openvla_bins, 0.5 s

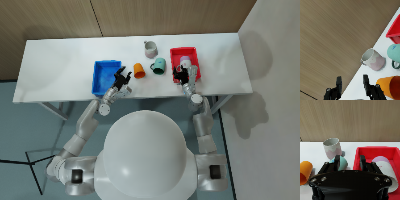R 170 -186 1142, -25 -80 55, 97 -18 18, 39. L -134 -161 1083, 46 -82 33, 64 57 52, 39. Camera 1184, 0 -36 -93

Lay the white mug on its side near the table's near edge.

158 132 188 64 125 150 137 99 174 141 147 41 165 134
